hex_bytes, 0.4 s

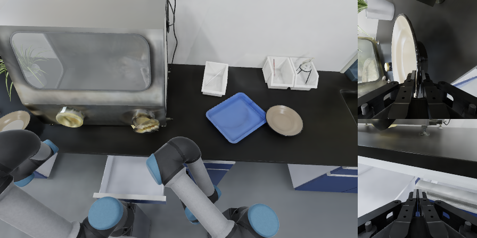R 1 1130 383, -34 32 89, 93 0 36, 1. L -847 961 473, -44 58 68, 40 81 -43, 7. Camera 1069, 2 85 53, 100 -2 0

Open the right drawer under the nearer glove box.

8B685E8A2802882807FFA800800800800800800FFF
